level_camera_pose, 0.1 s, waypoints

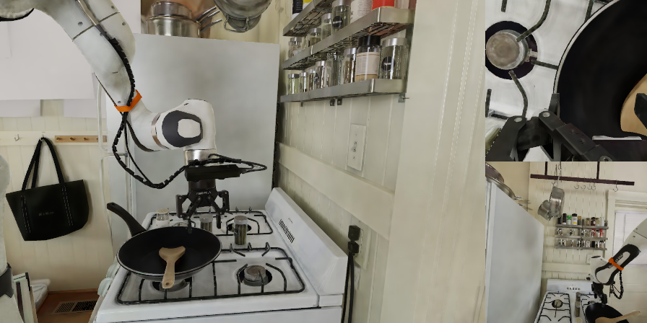R -94 323 723, 8 99 -14, -93 2 -38, 76. Camera 438, 1 18 98, 100 -3 0
R476581431508599486407502462076

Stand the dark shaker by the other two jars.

R482581439504599488410498456076
